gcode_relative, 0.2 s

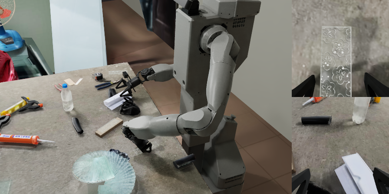R 437 -247 125, 91 1 -41, 1 -100 2, 89. L 410 194 14, -48 -12 -87, -23 97 -1, 69. Camera 874 1507 1312, -27 -78 -56, -94 33 0

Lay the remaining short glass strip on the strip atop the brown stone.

T1 G91 G1 X0.0 Y0.0 Z0.0 A0.0 B0.0 C0.0 S88.9
T2 G91 G1 X-0.1 Y1.1 Z-3.2 A0.0 B0.0 C0.0 S70.8
